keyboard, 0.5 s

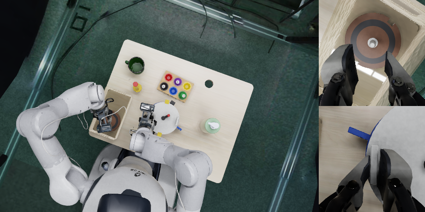R -51 1413 66, 11 81 57, 98 1 -21, 8. L -280 1417 40, 9 88 -46, -98 1 -18, 34. Camera 1535, 0 100 8, 100 0 0

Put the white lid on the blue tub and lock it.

R> a2 f7 w4 x8
